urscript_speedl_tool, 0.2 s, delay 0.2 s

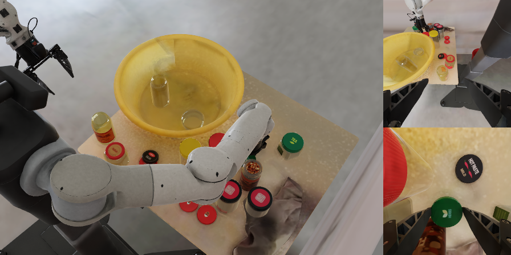R 196 1199 609, 0 100 0, 87 0 49, 66. L -418 964 761, 54 74 -40, -59 0 -81, 81. Camera 1248, 0 85 52, 100 0 0

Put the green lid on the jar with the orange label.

speedl(in_tool([0.001, 0.001, -0.055, 0.00, 0.00, 0.00]), a=5) # right
rq_move(176) # right
speedl(in_tool([-0.005, 0.002, -0.019, 0.00, 0.00, 0.00]), a=5) # left
rq_move(0) # left
